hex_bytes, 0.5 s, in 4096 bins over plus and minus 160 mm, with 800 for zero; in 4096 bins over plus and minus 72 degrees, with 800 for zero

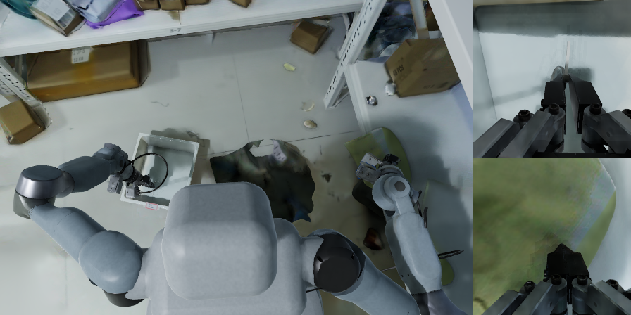R 478 1191 397, 30 77 57, 35 -64 68, 0. L -354 1506 384, 32 95 -6, -93 32 17, 7. Camera 1554, -1 95 32, 100 1 0

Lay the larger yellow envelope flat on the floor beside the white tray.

8407E27E97FD7FD7FBFFF800800800800800800FFF
